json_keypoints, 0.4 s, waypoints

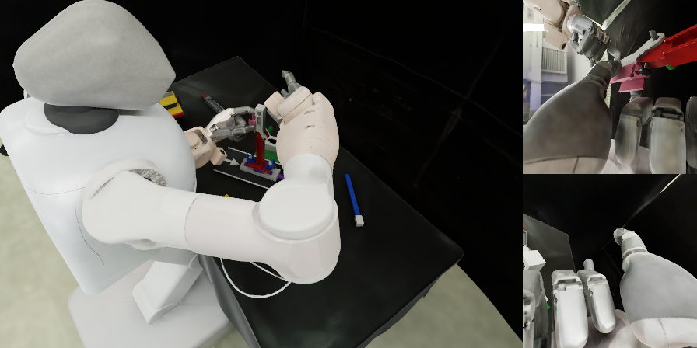R 475 -30 364, 20 97 10, -9 -9 99, 54, tips -53 -65 201, -49 -130 201, -22 -78 97, -3 -80 91, 16 -85 80. L 414 12 228, 47 -85 24, 87 49 0, 26, tips -43 79 195, -42 115 196, -25 78 97, -3 80 93, 15 86 83. Camera -18 -594 950, 36 49 -79, 80 -61 -1
{"right": {"points": [451.1, -146.7, 351.7, 478.2, -26.5, 327.4, 471.8, -33.1, 401.1], "thumb": [-53.0, -65.1, 201.4], "index": [-48.7, -129.8, 200.7], "middle": [-21.8, -78.3, 97.3], "ring": [-2.6, -79.6, 90.7], "little": [15.7, -85.5, 80.2]}, "left": {"points": [356.9, 113.2, 199.2, 433.9, 22.9, 228.2, 393.8, 0.4, 228.3], "thumb": [-43.0, 79.5, 194.9], "index": [-42.2, 114.9, 195.6], "middle": [-24.6, 78.4, 97.5], "ring": [-2.9, 80.1, 93.4], "little": [15.0, 85.5, 82.9]}}

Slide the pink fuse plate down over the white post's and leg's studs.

{"right": {"points": [451.3, -146.6, 352.0, 478.5, -26.2, 326.3, 471.9, -33.1, 402.9], "thumb": [-52.7, -65.7, 201.3], "index": [-48.5, -129.2, 200.7]}, "left": {"points": [358.1, 113.7, 193.2, 426.8, 18.6, 222.5, 401.0, 4.6, 222.7], "thumb": [-43.1, 79.2, 195.0], "index": [-42.3, 115.2, 195.7], "middle": [-24.7, 78.4, 97.4]}}
